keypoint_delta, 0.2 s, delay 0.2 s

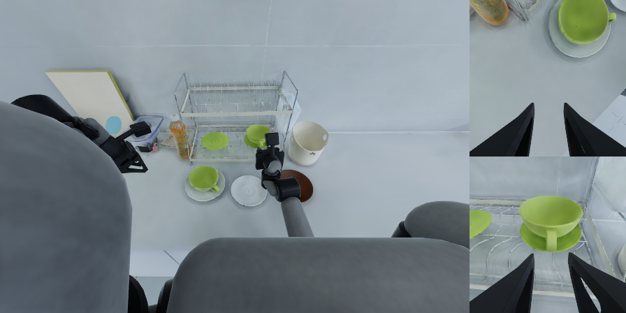R 115 465 490, -13 26 96, 99 -1 13, 38. L -293 393 338, 32 93 20, 67 -7 -74, 34. Base. Camera 563, 0 72 70, 100 0 0

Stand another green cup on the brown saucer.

R497504509496499499505499500 L500500500503500497497500503
